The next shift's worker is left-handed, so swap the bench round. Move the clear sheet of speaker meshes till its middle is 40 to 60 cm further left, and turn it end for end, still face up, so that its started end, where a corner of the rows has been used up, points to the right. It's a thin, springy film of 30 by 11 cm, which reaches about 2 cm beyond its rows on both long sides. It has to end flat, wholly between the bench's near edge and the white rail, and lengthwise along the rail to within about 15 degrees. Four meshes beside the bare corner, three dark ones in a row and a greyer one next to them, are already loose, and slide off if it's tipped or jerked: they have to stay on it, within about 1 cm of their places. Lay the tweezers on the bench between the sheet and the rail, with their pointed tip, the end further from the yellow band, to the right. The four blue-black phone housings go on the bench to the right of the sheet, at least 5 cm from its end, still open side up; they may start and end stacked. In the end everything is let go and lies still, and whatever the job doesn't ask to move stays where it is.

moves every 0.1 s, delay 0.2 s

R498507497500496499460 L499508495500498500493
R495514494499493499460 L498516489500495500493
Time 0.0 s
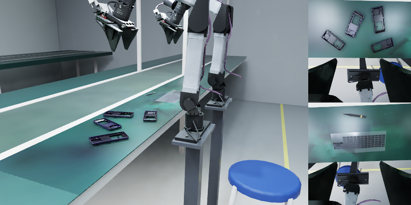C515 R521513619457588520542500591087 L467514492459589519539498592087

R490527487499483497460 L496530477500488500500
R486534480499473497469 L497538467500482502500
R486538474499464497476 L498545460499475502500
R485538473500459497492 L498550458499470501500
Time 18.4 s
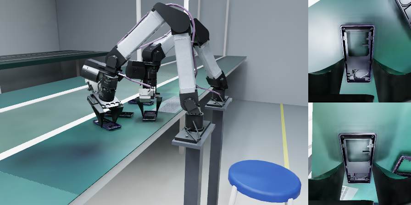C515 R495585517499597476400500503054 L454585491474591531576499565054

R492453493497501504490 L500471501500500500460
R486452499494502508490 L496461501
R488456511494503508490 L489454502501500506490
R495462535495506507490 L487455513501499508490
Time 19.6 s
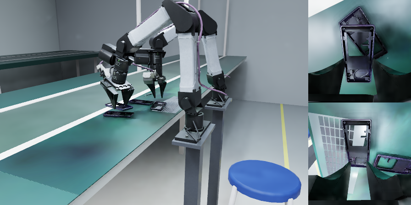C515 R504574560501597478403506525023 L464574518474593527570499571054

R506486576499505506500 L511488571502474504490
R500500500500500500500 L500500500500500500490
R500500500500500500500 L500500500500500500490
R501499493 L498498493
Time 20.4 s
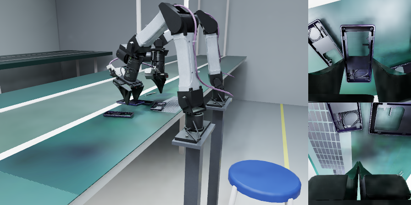C515 R507574582498597476407506535000 L472576538471594520559500581054

R497488494500500501540 L494490496502502501490
R495480484500499502540 L490489488502503502490
R490481463500496505540 L483488469503506503490
R481481445501494509540 L477486452503509503490
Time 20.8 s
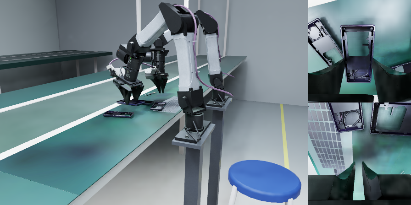C515 R508574582498597476407507536013 L472576538472594520559500581054

R480484439500494509535 L478486446503511503490
R480485443500497510516 L482489450503513503490
R481493458500500509500 L491493463502514502490
R484501469500501507500 L496495473501513501490
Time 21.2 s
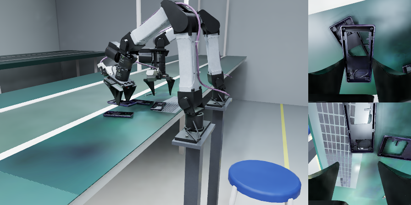C515 R508574565501597476404507526080 L463572522470593523560500580054

R488508483500502504500 L501497486501510501490
R493513492 L504497493502507501490
R497512497 L505497497502505500490
R500510498 L505497498502504500490
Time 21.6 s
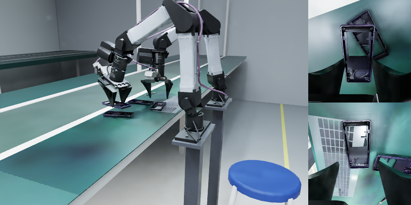C515 R504575556495597475403501525080 L460572514471592525566500575054

R499505498 L504496498501503501490
R499502498 L504496497
R499500497 L503497497
R498500497 L502499498
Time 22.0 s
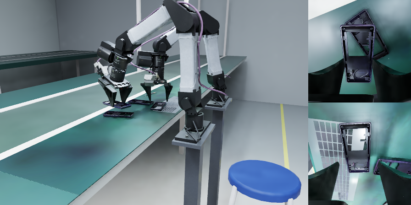C515 R504578556495597475403502526080 L461571514472592527568500573054

R498500497 L502501499
R498500497 L502501499
R499500498
hold
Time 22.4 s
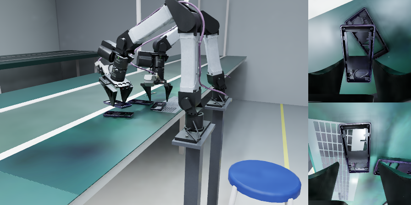C515 R504578556495597475403501526080 L461571514472592528569499572054

hold
hold
hold
R500500492500498500492
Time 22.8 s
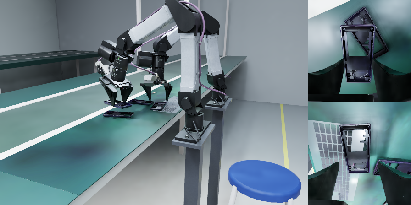C515 R504578555494597476403501526080 L461571514472592528569499572054

R500501484500495500492
R499501486500496500495
R496500492
R494503498
R494508499
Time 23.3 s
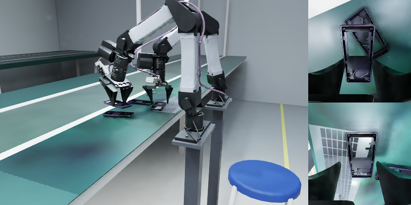C515 R505580552497597477402502522073 L461571514472592528569499572054

R497511500
R502513501
R502509501
R502505501
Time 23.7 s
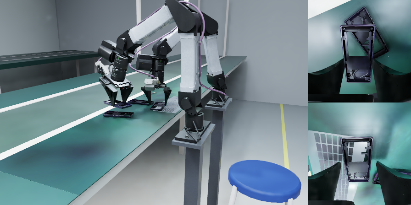C515 R503583551495597476402500522073 L461571514472592528569499572054

R501502501
hold
hold
hold
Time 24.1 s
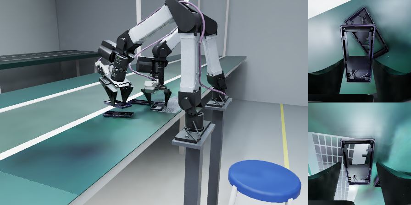C515 R504584551495597476402501522073 L461571514472592528569499572054

R501501501500500500460
R500501501500500500460
R500500501500500500460
R500499500500500500460
R500486500500500500460
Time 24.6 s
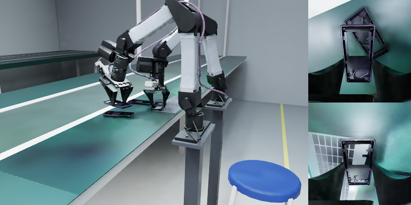C515 R504584551495597476402501522054 L461571514472592528569499572054

R500473500500500500460
R497463500
R488455497498500506490
R484456507497501509490
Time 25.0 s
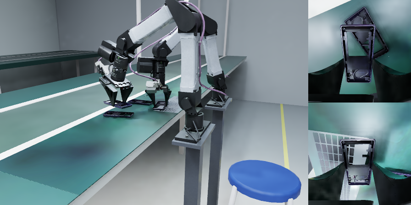C515 R507583552501598478403506522054 L461571514472592528569499572054

R487460518497503509490
R491470543498505508490 L503500510500497500490
R493477562498507508490 L506500521500495500490
R499482576498507507490 L513500543500489500490
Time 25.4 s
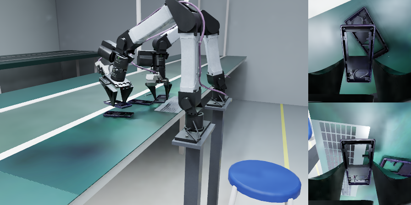C515 R507576556500598478403505525054 L461571514472592528569499572054

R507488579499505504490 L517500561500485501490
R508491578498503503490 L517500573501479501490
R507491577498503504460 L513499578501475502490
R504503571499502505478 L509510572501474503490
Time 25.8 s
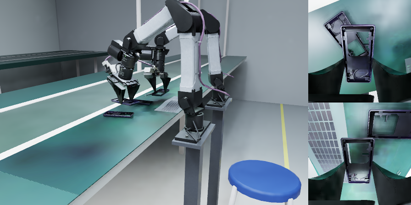C515 R507573583494597478408503539037 L469571527472592526566499575054

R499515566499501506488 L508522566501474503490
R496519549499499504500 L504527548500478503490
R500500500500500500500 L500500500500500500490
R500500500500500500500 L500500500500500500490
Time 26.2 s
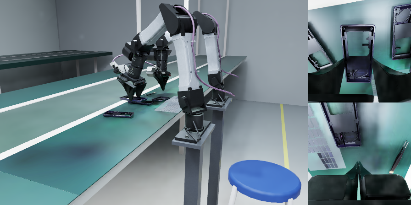C515 R511577607492597478412504548000 L475575549468593520551499586054

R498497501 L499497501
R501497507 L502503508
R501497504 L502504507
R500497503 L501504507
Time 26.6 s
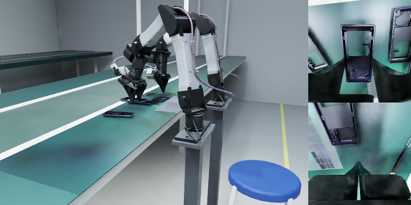C515 R511579608494597478412505547000 L476576549468593519549499587054

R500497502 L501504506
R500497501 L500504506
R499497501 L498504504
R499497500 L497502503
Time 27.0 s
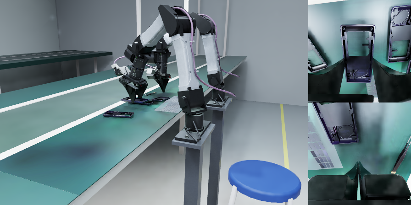C515 R511579609493597478413505548000 L477576550469593519550499587054

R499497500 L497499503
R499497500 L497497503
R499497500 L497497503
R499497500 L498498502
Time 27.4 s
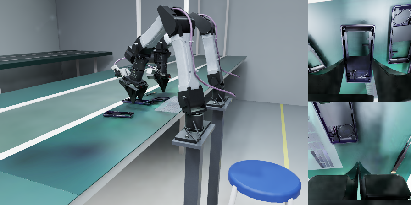C515 R511579609493597478413505548000 L477578550469593518549500587054

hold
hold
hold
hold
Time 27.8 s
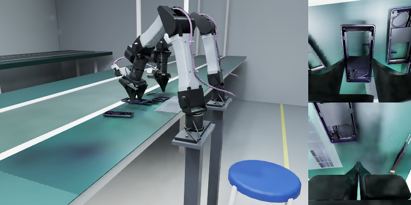C515 R511578609493597478412504548000 L476577551468593518549500587054

L497503507500496501490
L495506514501492503490
L495511515501491503490
L496515511500491502490
L497515505500493501490
L498515501500495501490
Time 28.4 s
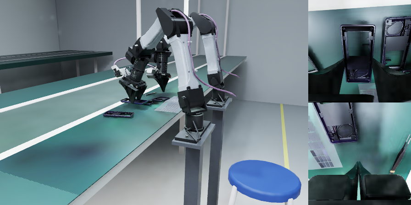C515 R511578609492597478412504548000 L475580555465592518545500590054

L500510498
L502509495
L504509492497499499490
L504509492497500499490
